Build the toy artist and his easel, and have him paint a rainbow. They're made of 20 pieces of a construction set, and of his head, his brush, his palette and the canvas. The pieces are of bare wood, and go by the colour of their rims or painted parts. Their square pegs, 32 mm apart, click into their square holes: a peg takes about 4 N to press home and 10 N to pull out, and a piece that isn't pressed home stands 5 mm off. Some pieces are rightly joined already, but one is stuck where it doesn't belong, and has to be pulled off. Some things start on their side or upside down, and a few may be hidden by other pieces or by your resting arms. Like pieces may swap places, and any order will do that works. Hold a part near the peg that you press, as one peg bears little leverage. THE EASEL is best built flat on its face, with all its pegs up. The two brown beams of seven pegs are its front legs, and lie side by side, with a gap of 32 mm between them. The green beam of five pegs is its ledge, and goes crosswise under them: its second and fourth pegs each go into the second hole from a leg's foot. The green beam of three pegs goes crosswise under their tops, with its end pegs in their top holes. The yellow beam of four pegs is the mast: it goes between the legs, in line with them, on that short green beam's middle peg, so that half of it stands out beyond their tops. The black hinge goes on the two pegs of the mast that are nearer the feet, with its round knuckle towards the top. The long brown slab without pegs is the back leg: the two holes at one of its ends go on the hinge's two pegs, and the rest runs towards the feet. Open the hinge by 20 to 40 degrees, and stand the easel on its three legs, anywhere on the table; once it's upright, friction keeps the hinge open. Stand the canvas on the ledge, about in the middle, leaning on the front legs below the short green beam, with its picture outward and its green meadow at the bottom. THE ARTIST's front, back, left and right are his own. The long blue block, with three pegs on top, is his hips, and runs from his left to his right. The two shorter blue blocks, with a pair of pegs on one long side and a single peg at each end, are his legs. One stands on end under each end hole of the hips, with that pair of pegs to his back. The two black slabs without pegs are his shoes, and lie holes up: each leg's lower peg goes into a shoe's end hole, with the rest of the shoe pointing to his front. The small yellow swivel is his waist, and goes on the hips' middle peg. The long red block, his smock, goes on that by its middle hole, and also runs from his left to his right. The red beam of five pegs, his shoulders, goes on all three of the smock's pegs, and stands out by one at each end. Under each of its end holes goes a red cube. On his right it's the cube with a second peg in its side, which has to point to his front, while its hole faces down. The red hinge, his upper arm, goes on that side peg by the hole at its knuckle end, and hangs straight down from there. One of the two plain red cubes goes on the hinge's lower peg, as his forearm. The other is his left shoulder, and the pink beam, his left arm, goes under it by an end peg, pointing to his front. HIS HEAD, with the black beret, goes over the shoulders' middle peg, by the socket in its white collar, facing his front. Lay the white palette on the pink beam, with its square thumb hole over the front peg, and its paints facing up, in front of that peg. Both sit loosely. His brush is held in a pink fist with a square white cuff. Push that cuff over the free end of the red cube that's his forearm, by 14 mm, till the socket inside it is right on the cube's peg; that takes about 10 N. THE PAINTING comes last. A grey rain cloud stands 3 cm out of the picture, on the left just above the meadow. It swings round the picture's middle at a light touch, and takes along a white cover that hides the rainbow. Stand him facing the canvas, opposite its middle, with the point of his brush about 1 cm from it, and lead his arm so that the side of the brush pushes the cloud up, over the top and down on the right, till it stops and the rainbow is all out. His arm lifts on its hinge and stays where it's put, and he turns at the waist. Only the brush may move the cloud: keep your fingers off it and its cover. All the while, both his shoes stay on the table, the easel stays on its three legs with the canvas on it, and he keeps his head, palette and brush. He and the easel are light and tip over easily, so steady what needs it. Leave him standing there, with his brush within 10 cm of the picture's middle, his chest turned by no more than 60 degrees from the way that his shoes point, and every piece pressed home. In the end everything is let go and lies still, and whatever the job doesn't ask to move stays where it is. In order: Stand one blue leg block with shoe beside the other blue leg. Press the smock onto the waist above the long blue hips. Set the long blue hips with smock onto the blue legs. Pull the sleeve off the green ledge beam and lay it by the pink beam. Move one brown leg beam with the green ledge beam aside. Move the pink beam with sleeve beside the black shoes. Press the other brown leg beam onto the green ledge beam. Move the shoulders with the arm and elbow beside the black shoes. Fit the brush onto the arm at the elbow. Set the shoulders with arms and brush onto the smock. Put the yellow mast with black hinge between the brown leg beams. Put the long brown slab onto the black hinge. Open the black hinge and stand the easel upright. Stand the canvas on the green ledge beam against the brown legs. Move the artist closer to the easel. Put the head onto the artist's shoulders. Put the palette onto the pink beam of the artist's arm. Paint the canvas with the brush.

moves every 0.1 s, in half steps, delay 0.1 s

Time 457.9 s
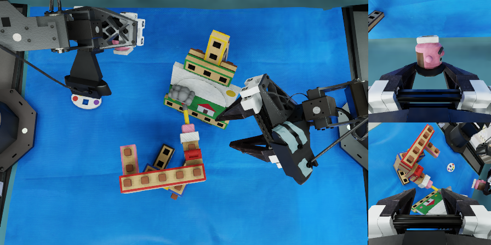C577 R521636279425566493450449570052 L472649337529580553405517527049

R501496499 L547462454529530493490
L544462451527530491490
L546462447529530490490
L545458442526532487490
